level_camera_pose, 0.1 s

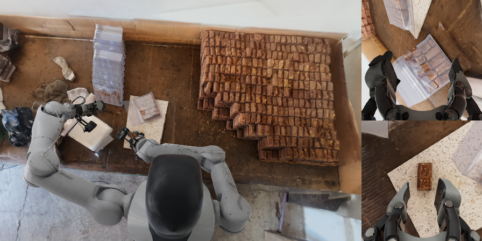R -275 1226 196, -51 77 38, 60 0 80, 43. L -448 1149 339, 64 72 26, -67 69 -27, 86. Camera 1290, 0 97 23, 100 0 0
R431807299449577538560500580043 L388787335564572526433569473086

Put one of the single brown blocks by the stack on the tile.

R432805299449577538560500580044
